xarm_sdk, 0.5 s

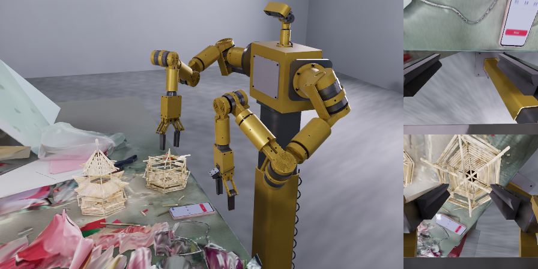R 466 -27 167, 9 9 -99, -88 -46 -13, 68. L 378 386 96, -9 -8 -99, 0 -100 8, 91. Camera 937 1679 869, -32 -88 -34, -94 34 0
right.set_servo_cartesian([465.5, -27.4, 166.8, -172.8, 2.2, -62.2])
right.set_gripper_position(639)
left.set_servo_cartesian([377.9, 386.1, 95.8, 175.4, 5.1, -0.3])
left.set_gripper_position(850)

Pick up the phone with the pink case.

right.set_gripper_position(656)
left.set_servo_cartesian([454.1, 264.0, 36.2, 178.8, 1.9, -1.5])
